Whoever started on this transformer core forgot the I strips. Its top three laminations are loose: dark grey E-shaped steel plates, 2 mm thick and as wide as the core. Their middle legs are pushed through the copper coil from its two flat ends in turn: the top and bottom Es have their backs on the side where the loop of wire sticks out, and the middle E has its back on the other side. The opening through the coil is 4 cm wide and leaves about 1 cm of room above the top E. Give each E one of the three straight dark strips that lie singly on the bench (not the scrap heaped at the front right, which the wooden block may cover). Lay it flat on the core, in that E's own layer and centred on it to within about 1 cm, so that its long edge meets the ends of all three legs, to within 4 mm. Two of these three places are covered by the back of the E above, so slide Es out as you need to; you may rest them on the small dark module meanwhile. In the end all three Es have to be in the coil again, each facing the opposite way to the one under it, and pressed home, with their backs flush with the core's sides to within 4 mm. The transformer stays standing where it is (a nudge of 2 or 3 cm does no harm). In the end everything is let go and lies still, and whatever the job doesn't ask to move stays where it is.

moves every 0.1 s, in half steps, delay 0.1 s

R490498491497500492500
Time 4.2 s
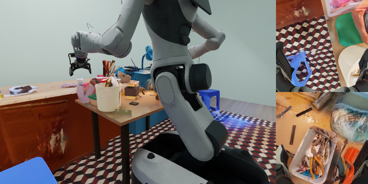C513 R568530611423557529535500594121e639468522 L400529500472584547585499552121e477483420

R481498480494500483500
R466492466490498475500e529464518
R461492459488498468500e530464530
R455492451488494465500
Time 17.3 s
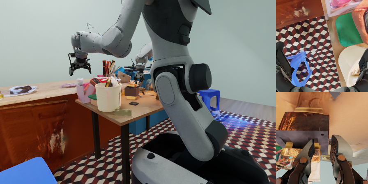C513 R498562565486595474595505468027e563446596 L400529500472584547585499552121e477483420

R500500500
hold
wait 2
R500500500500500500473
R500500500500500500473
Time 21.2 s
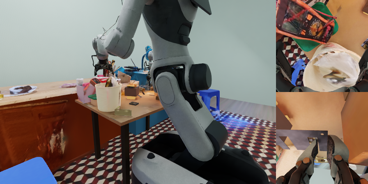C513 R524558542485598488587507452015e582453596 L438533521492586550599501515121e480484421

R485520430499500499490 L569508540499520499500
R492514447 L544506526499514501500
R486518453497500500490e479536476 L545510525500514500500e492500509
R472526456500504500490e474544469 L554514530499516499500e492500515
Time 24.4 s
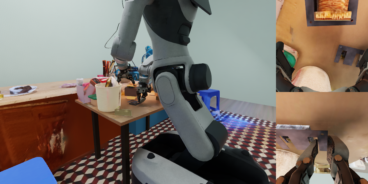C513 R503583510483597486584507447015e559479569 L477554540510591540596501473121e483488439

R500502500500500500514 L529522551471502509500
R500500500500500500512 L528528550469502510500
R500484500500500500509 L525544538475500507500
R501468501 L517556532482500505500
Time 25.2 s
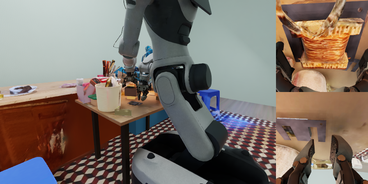C513 R505578511485598485587506451029e560477573 L485566552502599513596502472121e487484469

R536472562508484494500 L499502499500500500477
R533474568508482494500 L500500500500500500477e486496501
R535476572511482494500 L500500500500500500486e485496502
R524484551508490497500 L496502499500502500491
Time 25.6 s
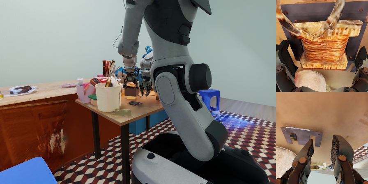C513 R513572523492599489593504463031e565471581 L485566553502599513596502472108e486484469

R521490551508488497500e524484521 L491502483500500500492
R526490564510482495500 L487500467497500500492
R525488577513484495500 L488500457
R515492554510490498500 L491502471
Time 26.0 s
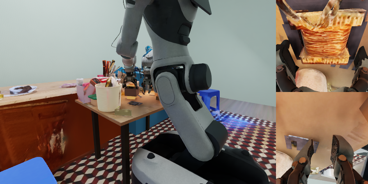C513 R517570534496600494597503474031e569467586 L484566549502599513596502471105e485484466

R513496555508490497500 L494500486500498500504
R516498566508486497500 L495500493
R513498582511484497500 L495500493
R513500557508490497500 L497500494
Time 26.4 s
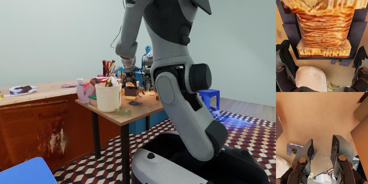C513 R520569545498600500599502484031e571462590 L483566547502599512596502472105e484485463

R504500558508492500500e520492507 L496500496
R506502568510490498500e522490509 L496502496
R507504579511490497500 L496502496
R504502555507494498500 L497500497e486496498
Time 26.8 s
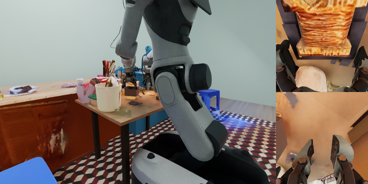C513 R521569557499600506600501493031e574460592 L483566546502599512596502472105e484485463

R499502558508494500500 L497500497500500500514e484496497
R498506568510488498500 L494500497500502500512
R496506582511488497500 L496500499500500500508
R499502558507494498500
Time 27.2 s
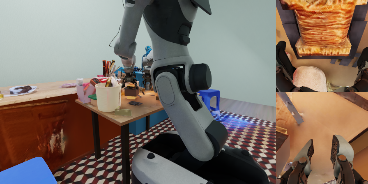C513 R521570569499599511600501501031e574457594 L483566546502599512596501472116e482485462

R493508556508494500500 L496488496503500500500
R489518563508490500500 L494474492507500498500
R484520574511490499500 L495470487508500497500
R488512552508494500500 L495482487
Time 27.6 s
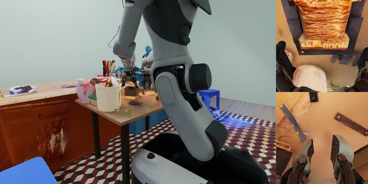C513 R519572581499599516600500507031e572455594 L483563546503599516596501471116e481485459

R486518542506494500500e471494496 L483492495507498498500
R484528542504492501500e466498493 L470494500508498497500e472494483
R482526546507494501500 L465496500507500498500e470492486
R486522536506496500500 L469494502506500500500
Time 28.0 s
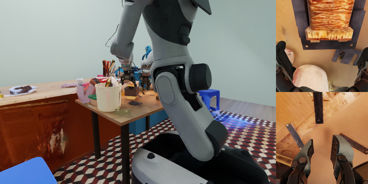C513 R516577590498598520599500512031e567455593 L480561545505598521596501472116e478486455

R488518525 L480496501506500500500
R495512514501496499500 L485498502
R499506507 L486498506500500500460
L485498511500500500460
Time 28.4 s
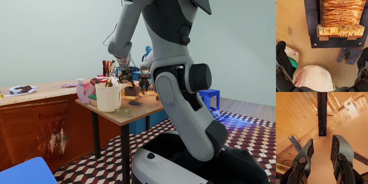C513 R514580594498598521599499514031e564456592 L476560546505597524596501472110e476485454

L485498513501500499460
L489498512501500499460
L491498510500498500460
L492498512500498500469
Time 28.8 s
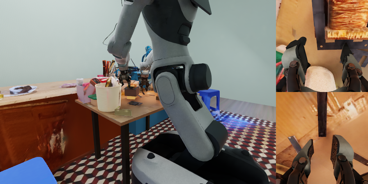C513 R514580594498598522599499514031e563456592 L474560548506597524596501472050e475484456

L491498510501500499485
Re490492502 L490498508503500500495
Re490492502 L494500503
R497498503 Le490496502
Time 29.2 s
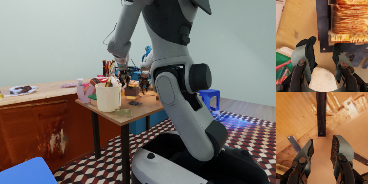C513 R514580594498598521599499514031e563456592 L473560549506597525596501472028e475484457

R497498503 Le490496502
L494500497
L496500499
L496500499
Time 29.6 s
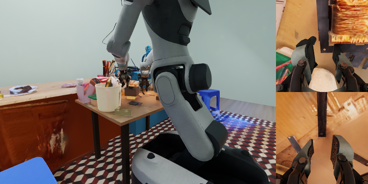C513 R514580594498598522599499515031e562455592 L473560550506597525596501472028e474483457

L496500499
L497500497
L497502497
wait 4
R500504500
R501510499 L500502500
R501514496 L501504501500498500500
R503514494 L503504503
R501514496 L504502504
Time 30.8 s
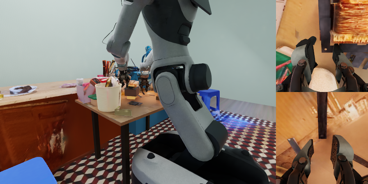C513 R514582595497598522599499514031e562456591 L472560549505597525596502473028e474483457

R501514496 L507502504500498500500
R501514496 L504502504
R501514496 L507502504
R501514496 L507504504
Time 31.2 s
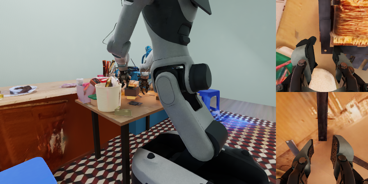C513 R514584595497598522599499514031e561458590 L473561550505597525597502474028e474483458

R501514493 L506502505
R503510494 L503502503
R501506496 L503502503
R500506497 L503502503
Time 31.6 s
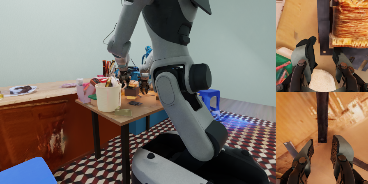C513 R514586594498598522599499514031e560459589 L473562550505597525597502474028e474483458

R500506497 L503502503
R501506496 L503502503
R503506497 L503502503
R501506496 L503502503
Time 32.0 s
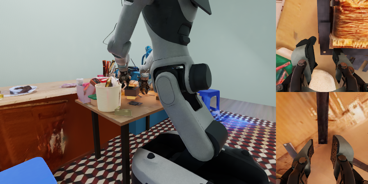C513 R513587595498598522599499514031e560459588 L473562550505597525597502474028e474483458

R500500500 L500500500
R500500500
hold
hold
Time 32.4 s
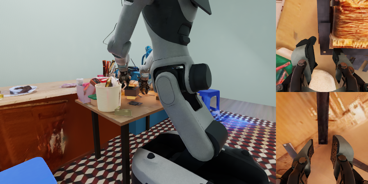C513 R513587595498598522599499514031e560460588 L473562550505597525596502474028e474483458

hold
R501504499
R501504499
R501504496
R500500500
hold
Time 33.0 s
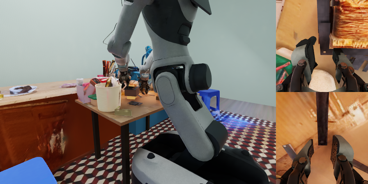C513 R513587595498598522599499514031e560460588 L473562550505597525596502474028e474483458

hold
hold
R501500499500500500468 L500500500500500500472
R501500499500500500468 L500500500500500500472
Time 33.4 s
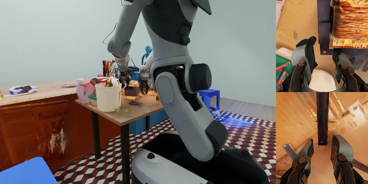C513 R513587595498598522599499514031e560460588 L473562550505597525596502474028e474483458

R500500500500500500482 L500500500500500500485
R500500500500500500488 L500500500500500500488
R500500500500500500488 L500500500500500500488
R500500500500500500488 L500500500500500500488
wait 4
R500486500 L499494499489502503490
R500472500 L496490499478504507490
